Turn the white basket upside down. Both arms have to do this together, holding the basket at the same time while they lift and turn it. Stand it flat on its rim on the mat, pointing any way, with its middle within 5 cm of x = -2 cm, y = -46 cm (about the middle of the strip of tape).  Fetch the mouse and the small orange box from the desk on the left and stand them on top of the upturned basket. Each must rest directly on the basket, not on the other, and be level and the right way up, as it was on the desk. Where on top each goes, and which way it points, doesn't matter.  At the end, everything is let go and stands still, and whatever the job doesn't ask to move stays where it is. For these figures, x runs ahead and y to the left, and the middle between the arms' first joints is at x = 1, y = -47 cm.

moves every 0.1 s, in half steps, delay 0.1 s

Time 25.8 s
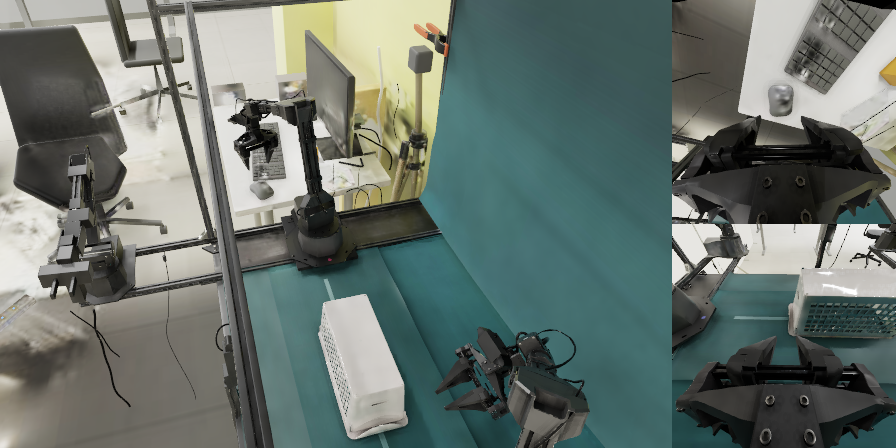C540 R557733378414544475472500596033 L435735607498600499579503561071

L511582477
L509584480498502498500
L509580482
L507568486
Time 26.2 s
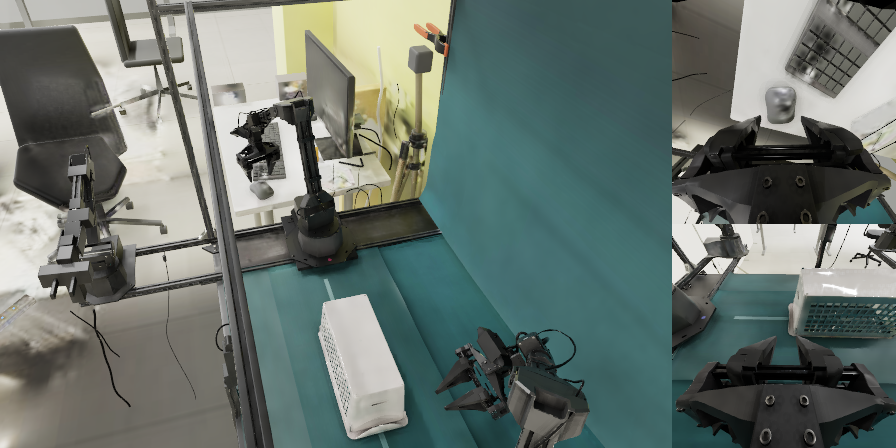C540 R557733378414544475472500596033 L436748605498600499579502561071

L507562488
L505550488
L507544488
L507534488
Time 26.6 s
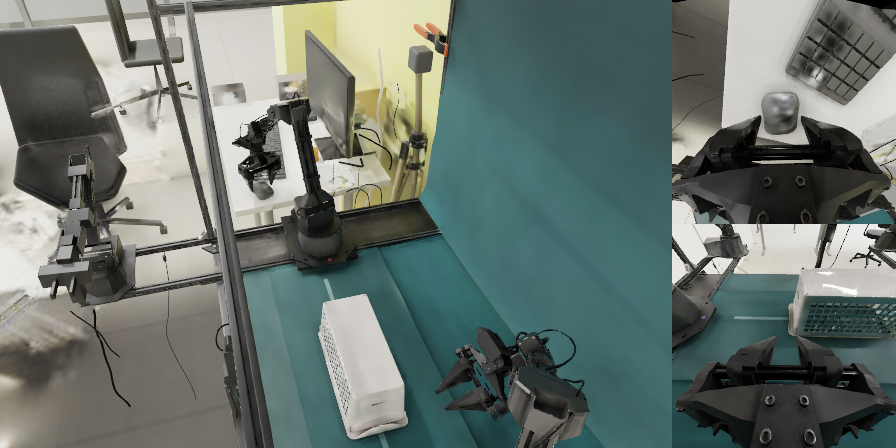C540 R557733378414544475472500596033 L437757605498600499579502561071

L505528488
L507518488498500498460
L507512488498500498460
L507508488498500498460
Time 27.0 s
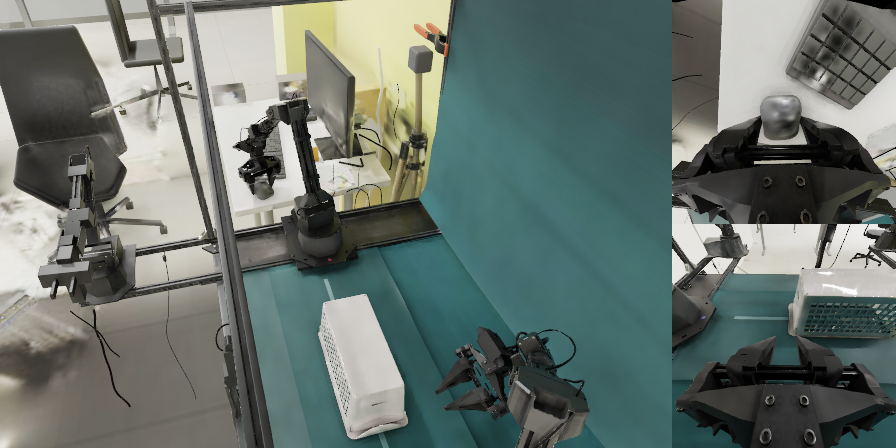C540 R557733378414544475472500596033 L436759605498600499580502561066

L507508488498500498460
L507508488498500498460
L507508488
L507508488
L507508488
L507508488
L507508488
L507508488
L507508488
L507508488
L507508488
L507508488
L507508488
L507508488
L507508488
L507480486
L507454488
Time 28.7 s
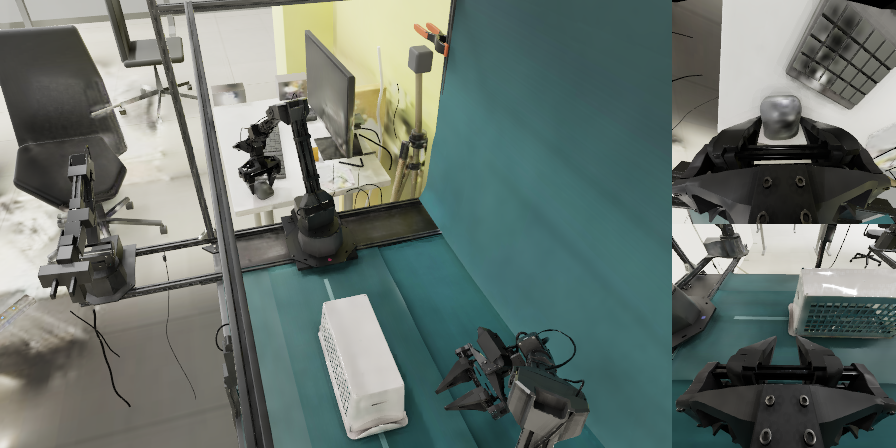C540 R557733378414544475472500596033 L437759605498600499580502560066

L507404480498496498490
L505362480502492500490
L509352448504476502490
L514360419504460502490
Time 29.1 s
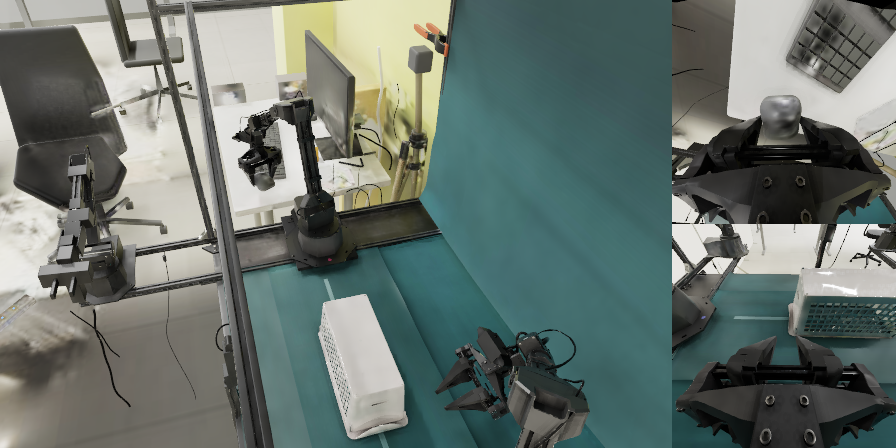C540 R557733378414544475472500596033 L439745601499600497578503562066

L521394377502448502490
L530422355500442500490
L536440346500442500490
L538448344500442498490
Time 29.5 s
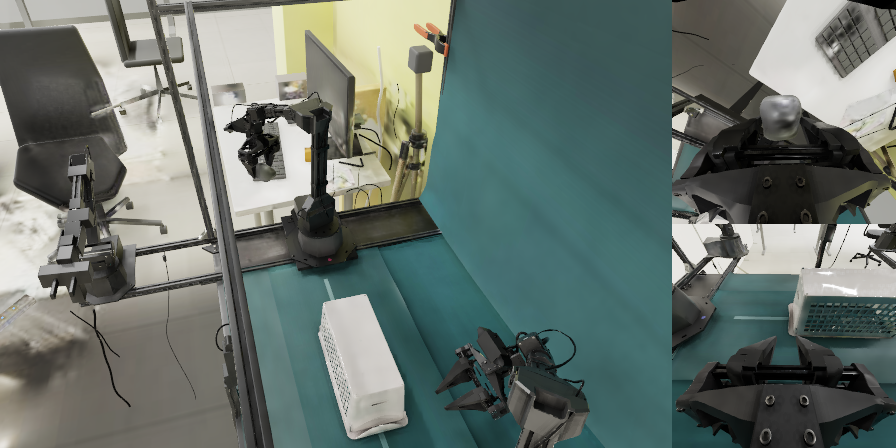C540 R557733378414544475472500596033 L443724579498600498552502586066

L538452344500442498490
L542456344498440496490
L540460344498440496490
L542464344498440496490
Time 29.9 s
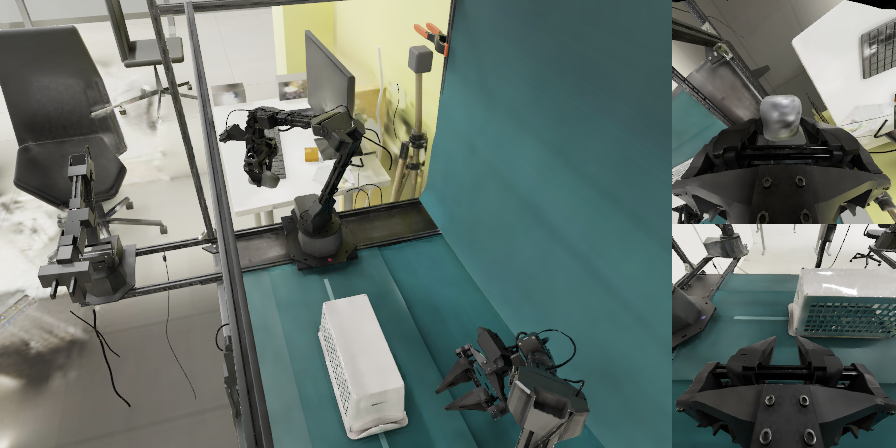C540 R557733378414544475472500596033 L448714553498600499519502598066

L538472342498440496490
L536480342498440494490
L532486341498440494490
L530494341498440494490
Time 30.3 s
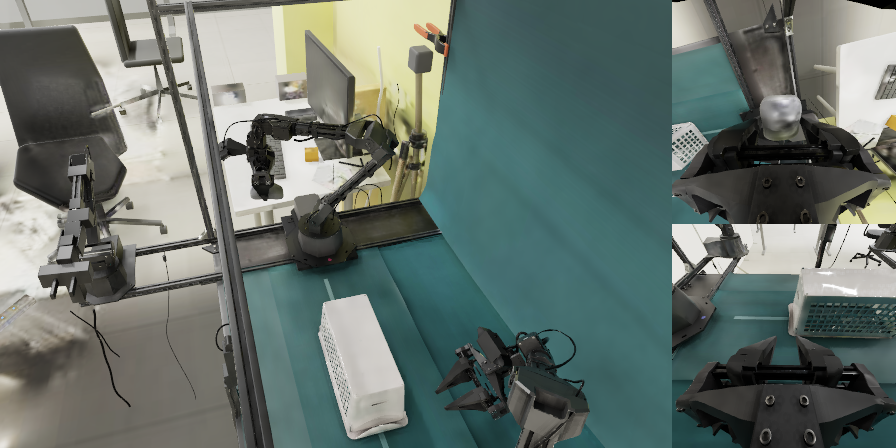C540 R557733378414544475472500596033 L453708525497600498483501599066

L542496346498440492490
L552496349500438492490
L571492362502440496490
L585492368502440496490
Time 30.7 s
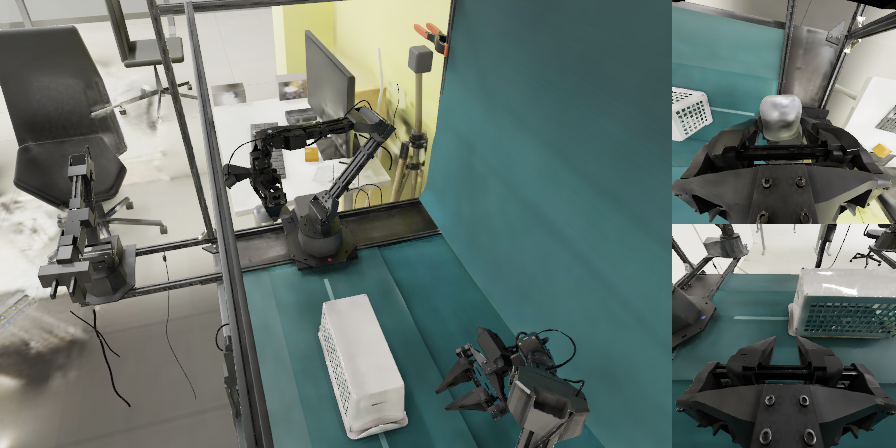C540 R557733378414544475472500596033 L460706501500600497453503588066

L601494379504440496490
L608494386504440498490
L606498383502438500490
L601500377502440500490
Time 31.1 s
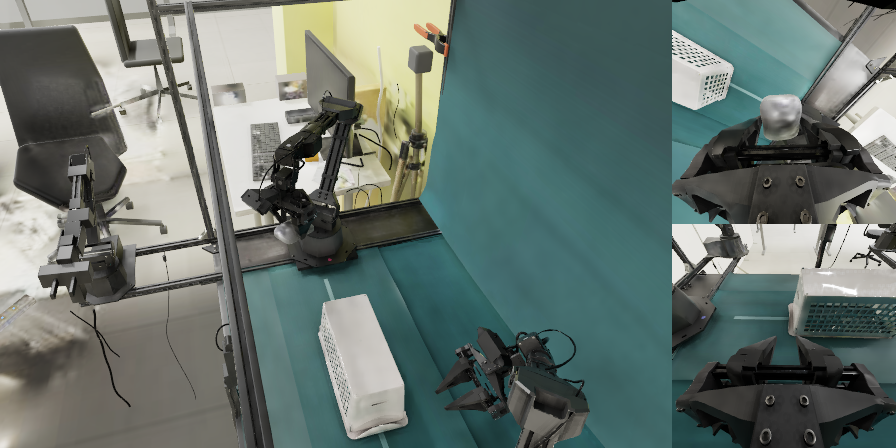C540 R557733378414544475472500596033 L478705479502600498425503566066

L591502369504442500490
L583504362504444500490
L576508358502444500490
L574508358502442500490
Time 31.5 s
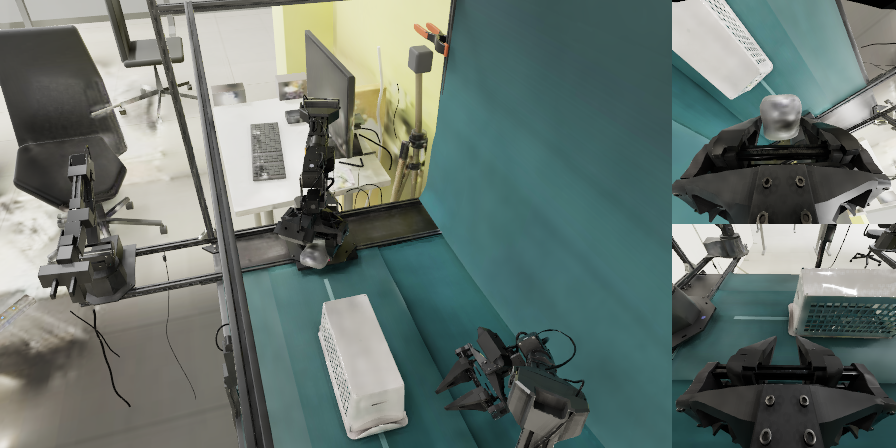C540 R557733378414544475472500596033 L496704453502600499405503531066

L572508356502442500490
L572508356500442500490
L569508361500444500490
L569506367500446500490
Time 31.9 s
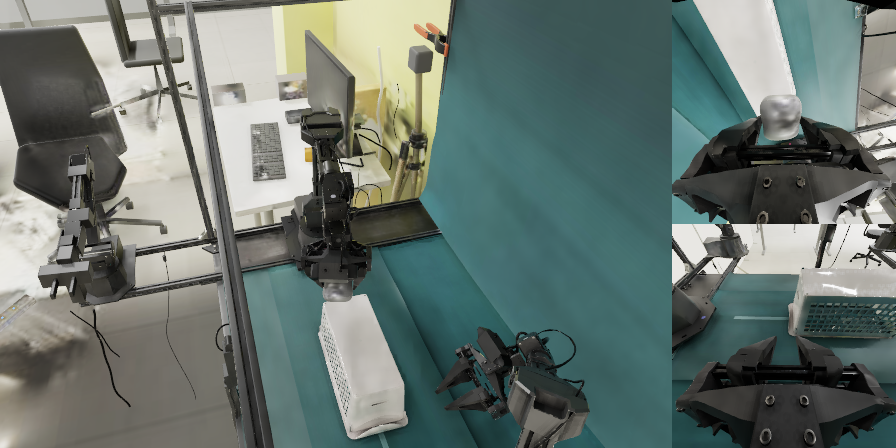C540 R557733378414544475472500596033 L508705427503600500400503496066

L562514379500456502490
L558524393500466502490
L544540418500478500490
L533552442500488500490
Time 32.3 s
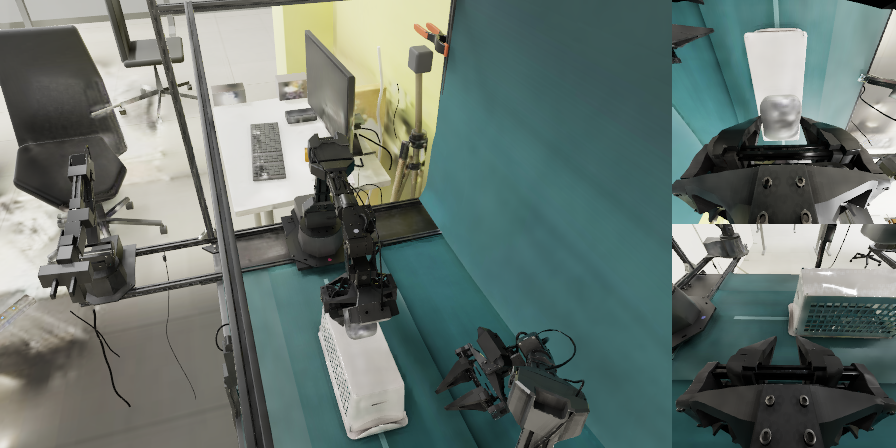C540 R557733378414544475472500596033 L518710408502600501404503473066

L520554467
L513550483
L508536494
L504532504
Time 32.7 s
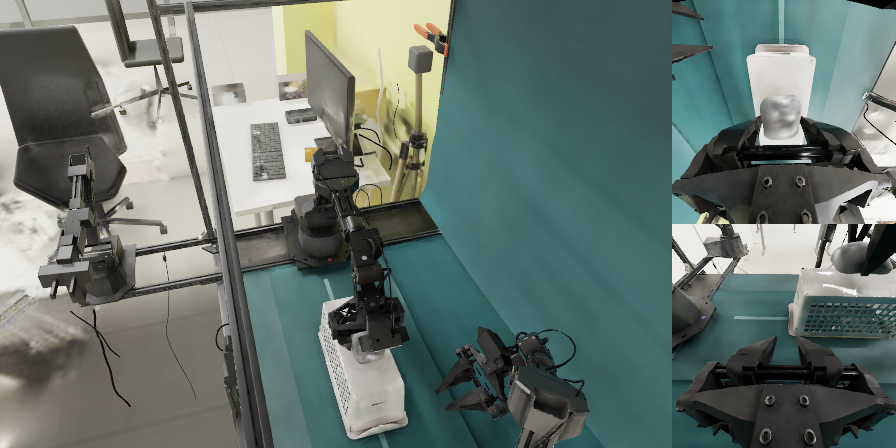C540 R557733378414544475472500596033 L520718403502600501404503472066

L504518506
L504508506
L506504506
L506502506
